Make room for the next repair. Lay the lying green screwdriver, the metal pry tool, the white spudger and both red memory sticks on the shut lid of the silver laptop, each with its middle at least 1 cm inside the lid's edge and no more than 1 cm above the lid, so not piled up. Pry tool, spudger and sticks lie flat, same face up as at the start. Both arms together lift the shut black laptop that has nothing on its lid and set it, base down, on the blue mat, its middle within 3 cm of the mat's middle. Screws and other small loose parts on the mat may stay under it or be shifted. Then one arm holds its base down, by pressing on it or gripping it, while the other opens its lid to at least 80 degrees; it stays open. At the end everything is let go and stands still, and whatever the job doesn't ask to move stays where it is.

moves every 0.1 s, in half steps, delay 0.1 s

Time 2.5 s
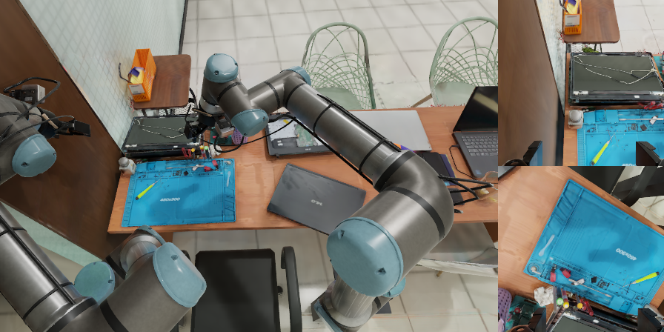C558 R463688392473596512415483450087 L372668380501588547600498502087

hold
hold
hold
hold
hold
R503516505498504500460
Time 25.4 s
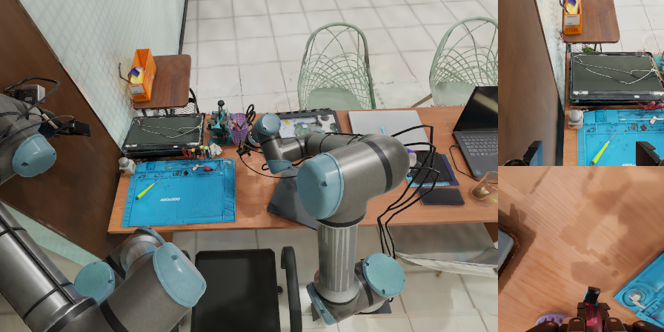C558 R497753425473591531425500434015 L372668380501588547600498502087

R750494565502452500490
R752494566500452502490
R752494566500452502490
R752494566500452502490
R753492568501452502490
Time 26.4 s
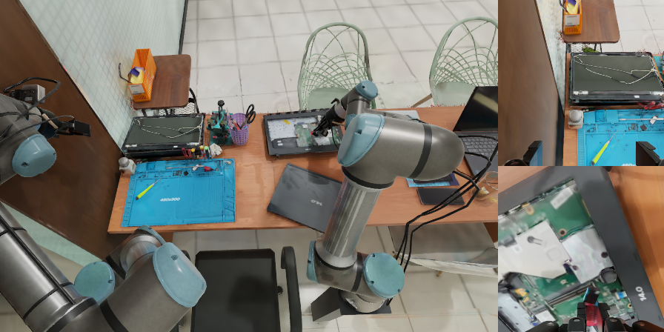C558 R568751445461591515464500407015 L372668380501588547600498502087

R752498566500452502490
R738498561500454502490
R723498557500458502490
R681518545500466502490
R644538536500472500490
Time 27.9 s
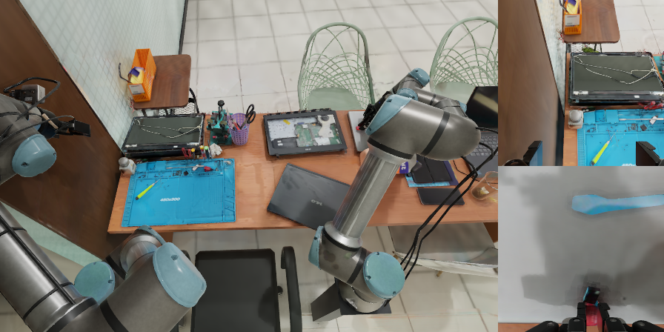C558 R623761460458591500500500400017 L372668380501588547600498502087

R500502498500500500508
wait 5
R500482500
R500464500
R481430493
R462402487500500498500
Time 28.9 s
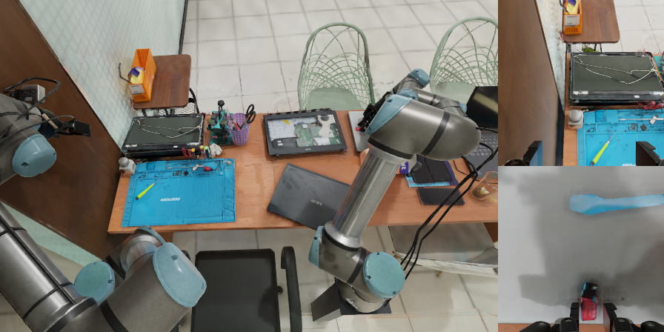C558 R623761459458591500500500400027 L372668380501588547600498502087

R405412465501500494500
R355432445502498490500
R312458427503498488500
R286474416505498487500
R270484411505500487500
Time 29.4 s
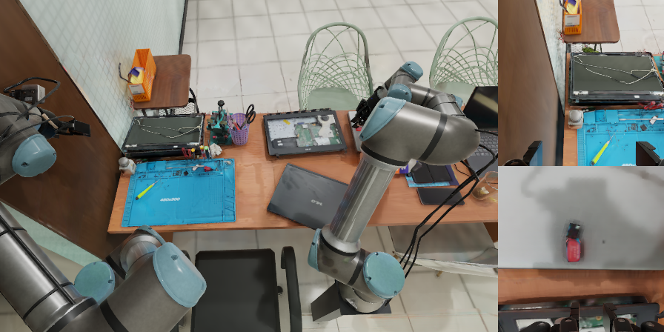C558 R608750454461592501500501400027 L372668380501588547600498502087

R265490407505500487500
R262492405505500487500
R262492405505500487500
R262492405505500487500
R262492405505500487500
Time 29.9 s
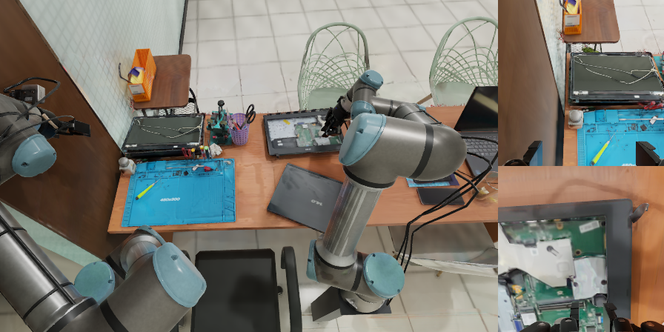C558 R573748440468595503500503400027 L372668380501588547600498502087

R262492405505500487500
R262492405505500487500
R262492405505500487500
R262492403506500485500
R262492403506498485500
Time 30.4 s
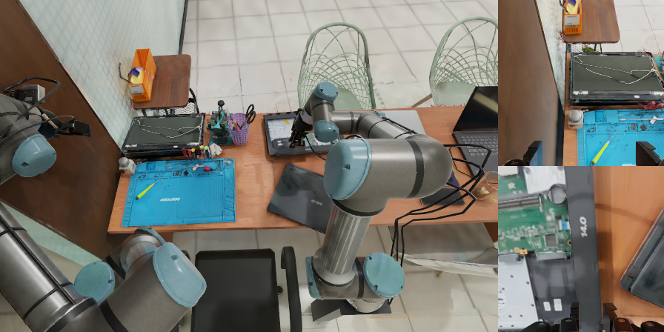C558 R541748428474596505501505400027 L372668380501588547600498502087

R260492402506498485500
R260492402505498487500
R260492404505500487500
R259494406505500487500
R258494410505500487500
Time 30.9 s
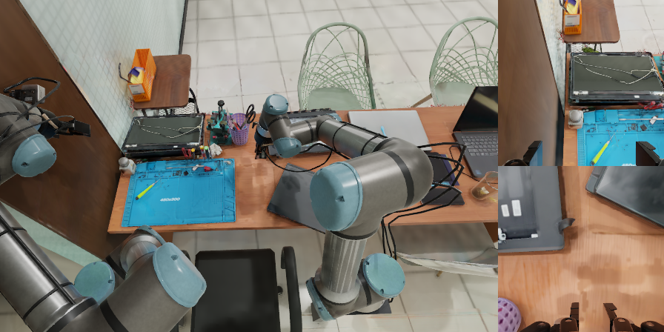C558 R501746412482598507502508400027 L372668380501588547600498502087

R253498423505500487500
R251500433505500487500
R247504457506500485500
R245508477506500485500
R246512504506498485500
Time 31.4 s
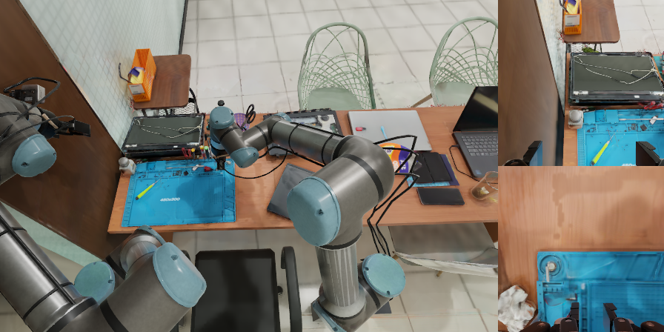C558 R465746402489599510502510401027 L372668380501588547600498502087

R248516525506498485500
R258518539505498487500
R267518548505500487500
R304530546503500488500
R336542541502500490500
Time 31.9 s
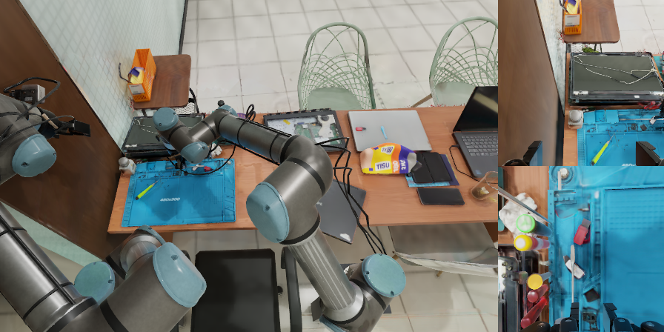C558 R428747407496599513504513401027 L372668380501588547600498502087

R388550531501500494500
R429554520
R460542511
R480530506
R489518502
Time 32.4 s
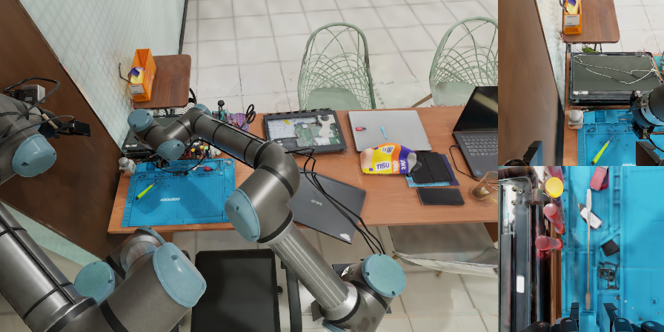C558 R412754411499599514504514401027 L372668380501588547600498502087

R494510499
R496506499
R497504497
hold
hold
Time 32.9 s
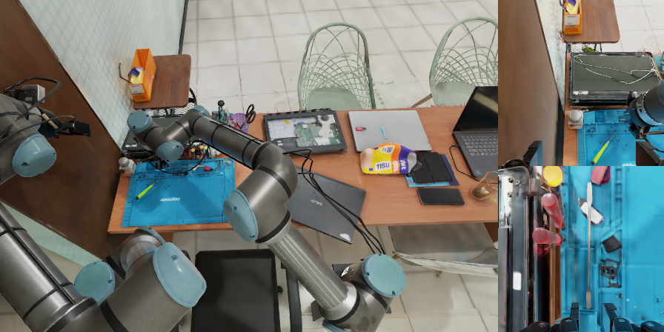C558 R411755412499599514504514401027 L372668380501588547600498502087

hold
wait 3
R512512503498500500489
R523524506496500499489
R537542507494502499489
R549554512494502501490
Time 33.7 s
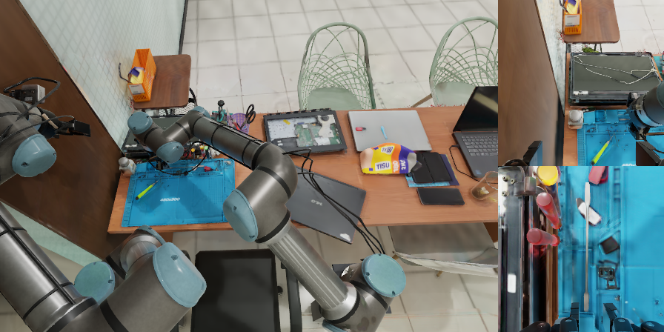C558 R412757411500599513504513401022 L372668380501588547600498502087

R545552511
R537548511
R525542508
R515536508
R507524506
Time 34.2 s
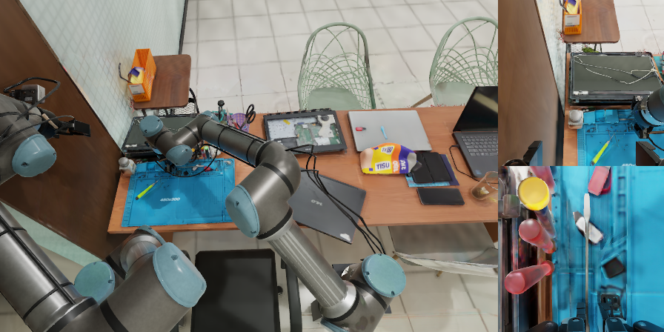C558 R417765412500599511504511401016 L372668380501588547600498502087

R503516505
R501512502500500500484
R501508502498500500484
R501506502500500500484
hold
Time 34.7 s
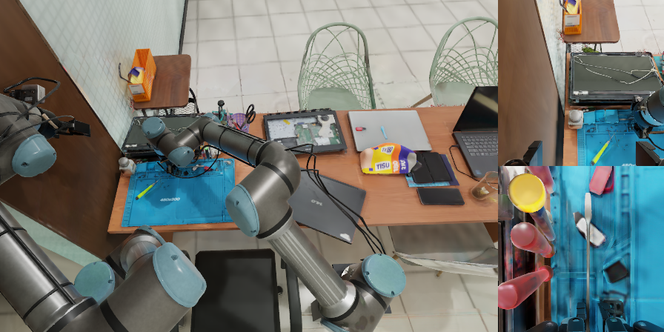C558 R418768413500599511504511401011 L372668380501588547600498502087

R501502502500500500493
R502502500500500500493
R502502500500500500493
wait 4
R503484497
R503468497
R503458497
R501446496
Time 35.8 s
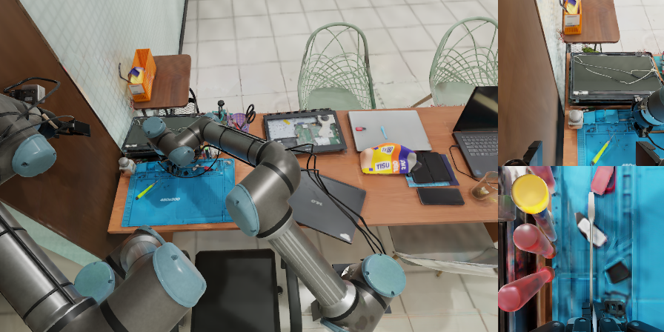C558 R418767413500599510504510401006 L372668380501588547600498502087

R498450500
R498462500
R498472500
R498480500
R498486500
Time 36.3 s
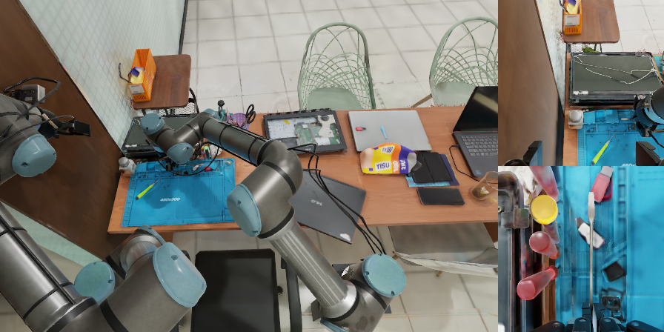C558 R418763413500599510504510401006 L372668380501588547600498502087

R498490500
R498496500
hold
hold
R500504500
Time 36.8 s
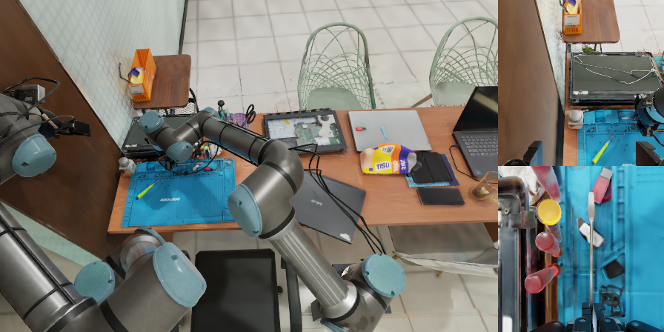C558 R418760413499599511504511401006 L372668380501588547600498502087

R500504500
R500504500
R500504500
R500504500
R500504500
R500504500
R500504500
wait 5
R502482492
R502466484
R508444438
R516424397498500500494
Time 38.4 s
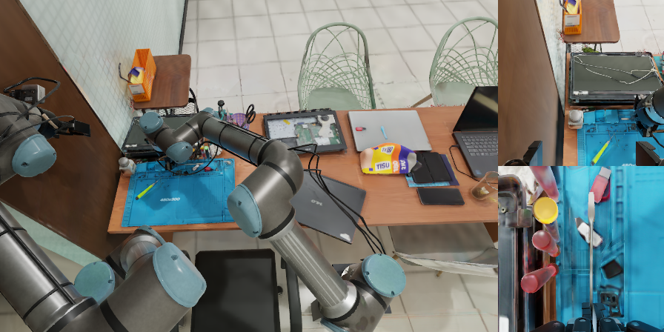C558 R418760412500599510504510401006 L372668380501588547600498502087

R562426377
R606432373
R657446418498502500494
R697458465
R726468508498502501494
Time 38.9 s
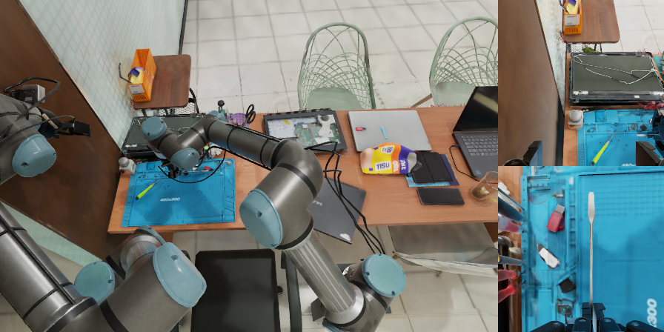C558 R426751397501600509504509401006 L372668380501588547600498502087

R740474536
R746478554496500501494
R748482565
R747486575
R746490583498502501494
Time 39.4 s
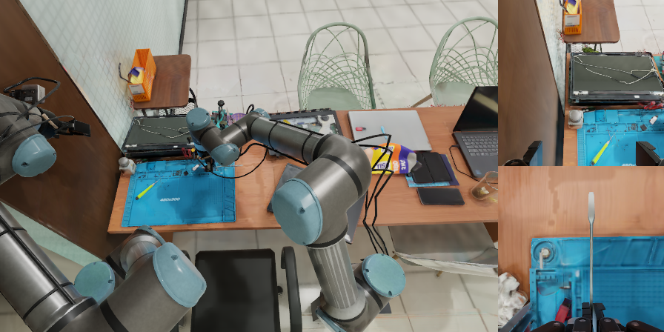C558 R460747401501600508503508400006 L372668380501588547600498502087

R744494591
R742498596498502501494
R739500602
R738502606
R737504610498502500494
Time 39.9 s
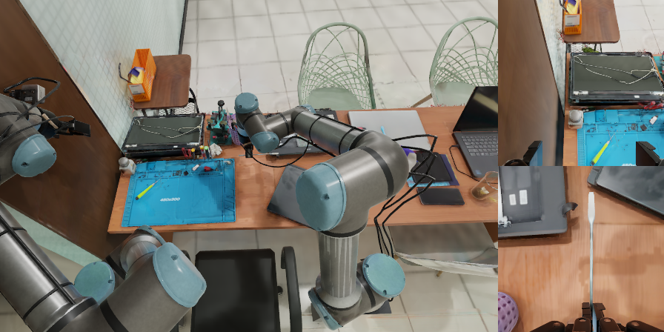C558 R500747416500600506502506400006 L372668380501588547600498502087

R737506612498502500494
R737506612496502499494
R737506612
R737508612
R736510613
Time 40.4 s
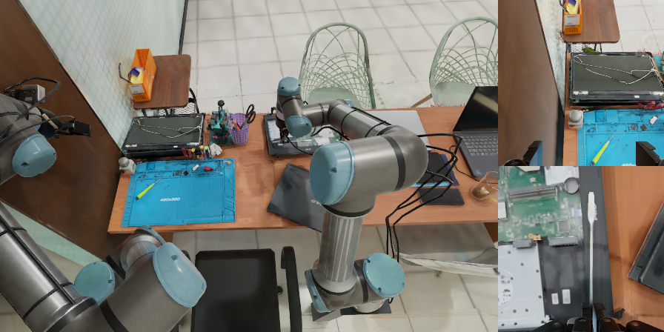C558 R536748433501600505501505400006 L372668380501588547600498502087

R736510613498500501494
R736510613
R737508612496502501494
R737508612
R737510612
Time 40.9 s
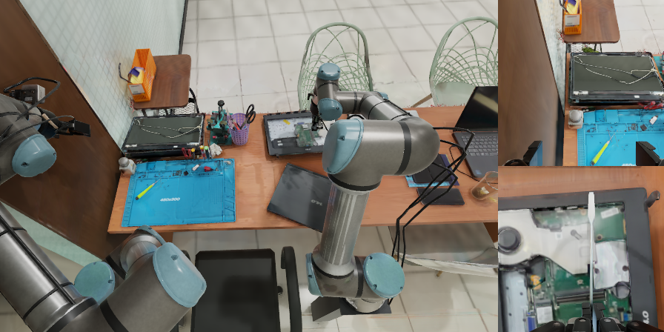C558 R570749450500600503501503400006 L372668380501588547600498502087

R737510612
R737510612496500501494
R737510612
R722510604
R707510596
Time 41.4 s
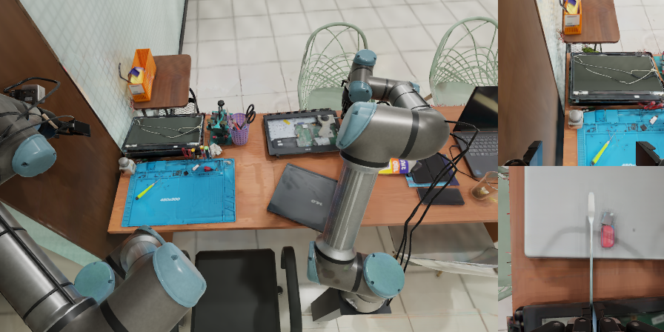C558 R602751466500600501501501400006 L372668380501588547600498502087

R669528577
R634544560498502500494
R587560539
R554568523
R530562513
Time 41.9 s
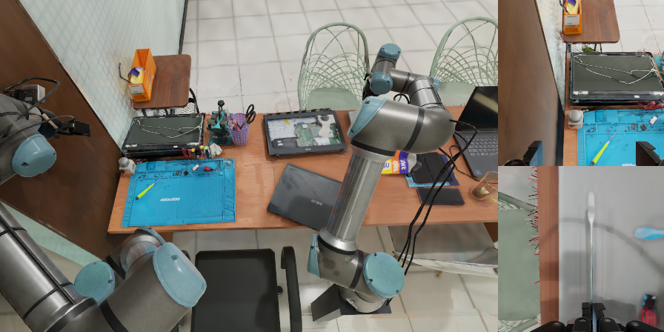C558 R629756479500600500500500400006 L372668380501588547600498502087

R515552506
R507536504
R506522501
R502514499500500500514
R502506499500500500512
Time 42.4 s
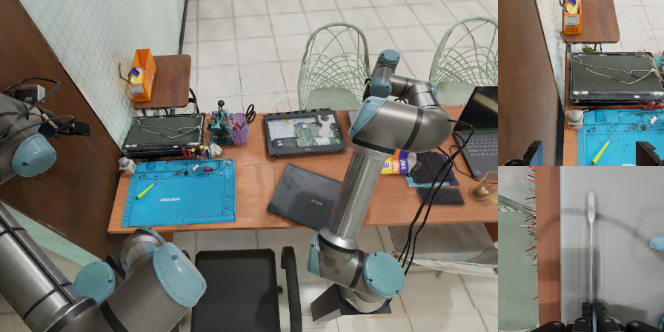C558 R631762480500600500500500400006 L372668380501588547600498502087

R502502499500500500512
R502500499500500500512
hold
hold
hold
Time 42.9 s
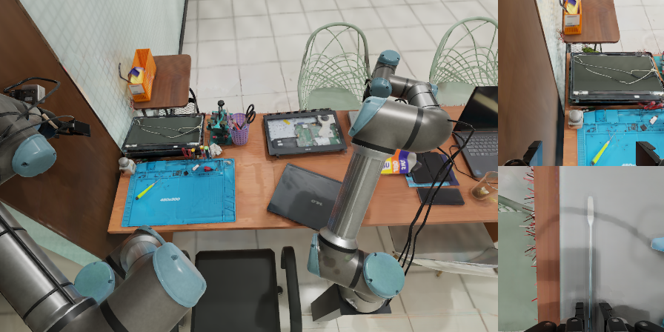C558 R632763480500600500500500400018 L372668380501588547600498502087

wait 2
R500482500
R500466502
R483432494
R466400488501502502500
R409412466503506507500
R359432446503508513500
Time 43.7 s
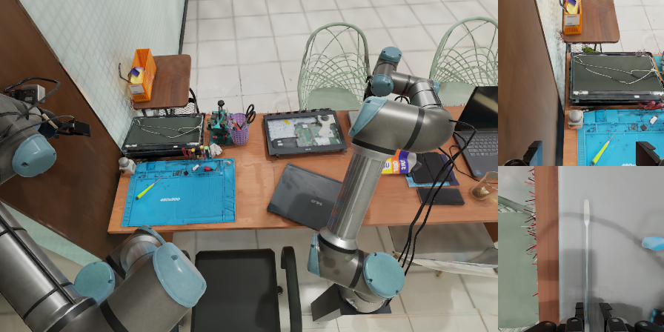C558 R630757479500600499500499400018 L372668380501588547600498502087

R314458427505512515515
R288474415504512517515
R275484410504514519515
R268488404504514519515
R266492403504514519500
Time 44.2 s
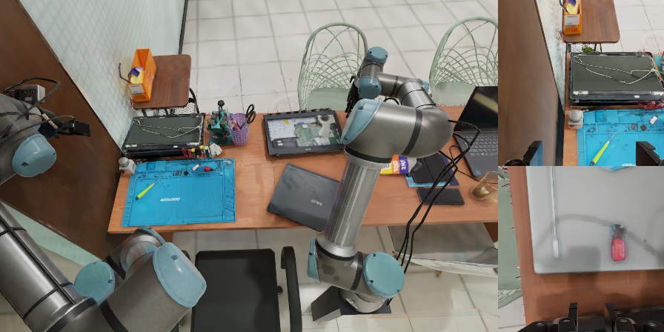C558 R604751469492600501494501400031 L372668380501588547600498502087

R264492403506514520500
R264494403506514520500
R264494403506514520500
R264494403506514520500
R264494401504514519500
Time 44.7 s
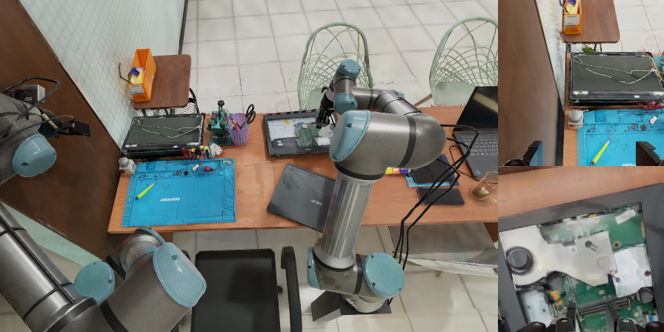C558 R569750454483598505486502401033 L372668380501588547600498502087

R264494401504514519500
R264492401503514521500
R264492401503514521500
R264492401503514521500
R264492401503514521500
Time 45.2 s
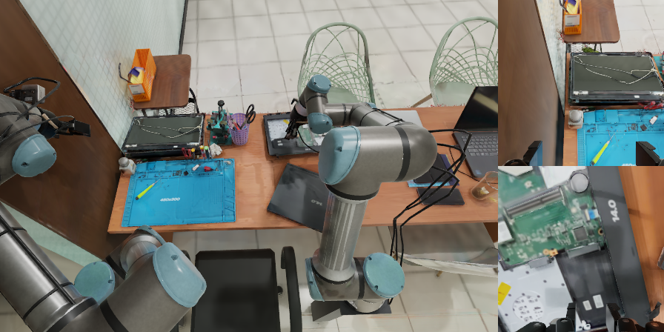C558 R538750441474596508479502402033 L372668380501588547600498502087

R263494401504514519500
R263494401504514519500
R263494401506514520500
R264494401506514520500
R264496401503514521500
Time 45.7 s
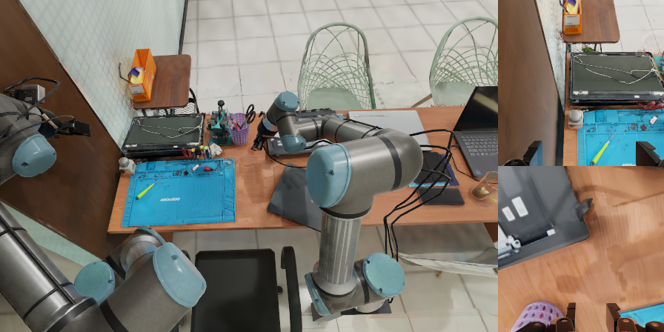C558 R502749427465593512472502404033 L372668380501588547600498502087

R274498403504514519500
R282498407502512519500
R310510424502510517500
R337522441503508513500
R379530463502506509500
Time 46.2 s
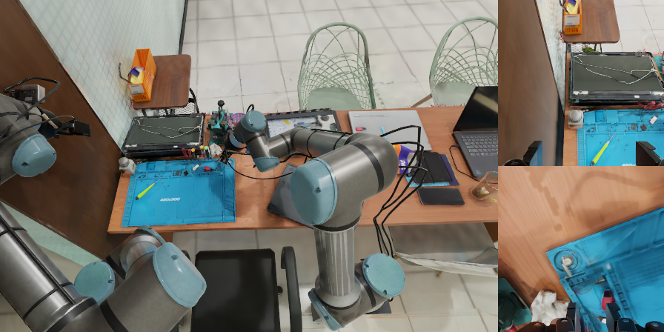C558 R466749412457588517465501406033 L372668380501588547600498502087

R414536480501504506500
R447528491
R470520497
R484512498
R490506500
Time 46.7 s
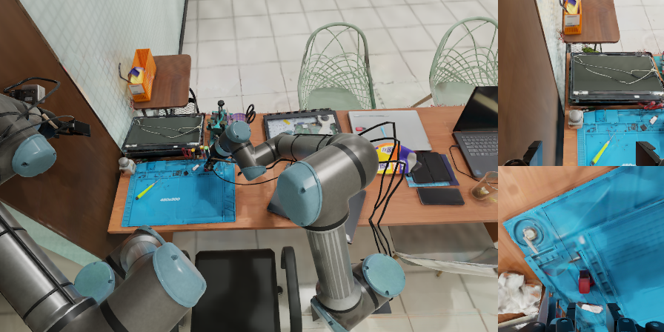C558 R454753409454587518463500407033 L372668380501588547600498502087

R494502499
R496500499
hold
hold
hold
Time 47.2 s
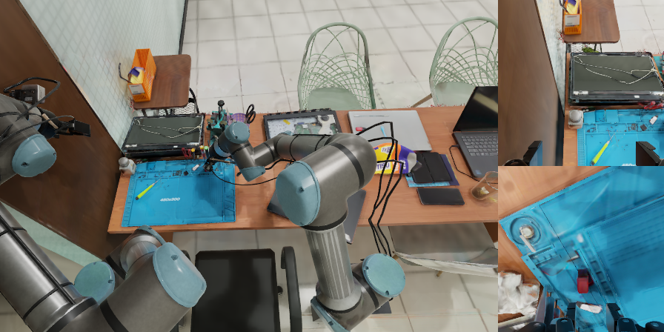C558 R453754409454587518463500407033 L372668380501588547600498502087

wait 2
R502516500499498496490
R505532503498498491490
R507554506495496486490
R509570506493494484490
R504568507495494486500
R503562507496496489500
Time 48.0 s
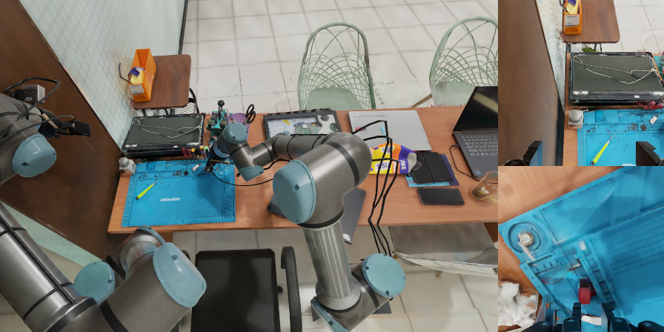C558 R454759410458589516464500407023 L372668380501588547600498502087

R497552505497498493500
R495544505
R495530503
R495518503
R498510501500500500477
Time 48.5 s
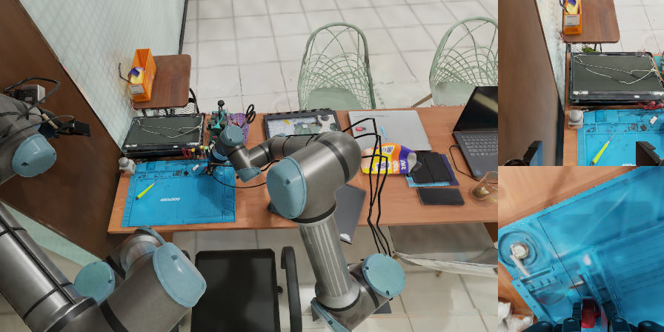C558 R453767410461591515465500406023 L372668380501588547600498502087

R498506501500500500477
R500502502500500500477
hold
R500502500500500500486
R502502499500500500486
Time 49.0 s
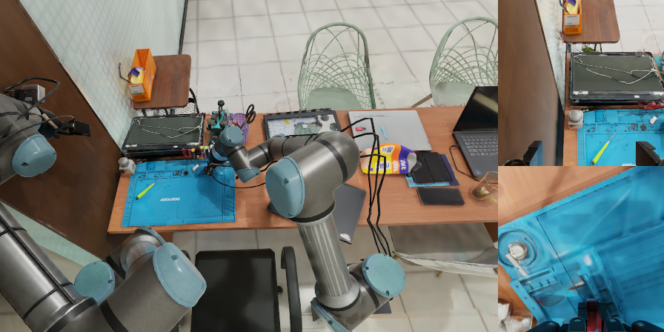C558 R453767411461591515465500406014 L372668380501588547600498502087

R502502499500500500486
hold
hold
hold
hold
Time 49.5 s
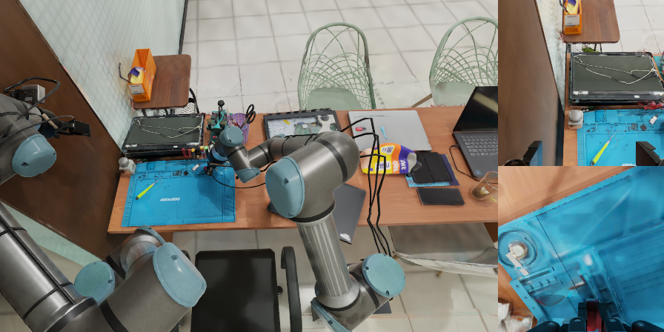C558 R453767411460591515465500406013 L372668380501588547600498502087

R505486497
R507470496
R509460496
R511450496
R509458498
R506468499
R504480501
